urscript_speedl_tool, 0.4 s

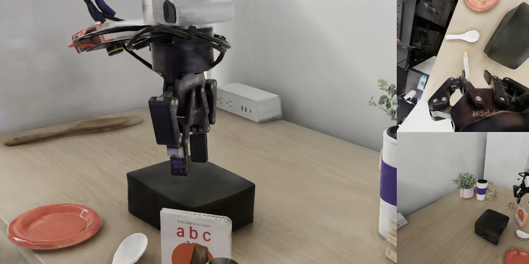R -11 265 668, 5 100 -8, 41 5 91, 53. Camera 426, 0 32 95, 100 0 0

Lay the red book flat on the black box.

speedl(in_tool([-0.024, -0.026, 0.028, -0.03, 0.07, -0.06]), a=5)
rq_move(103)
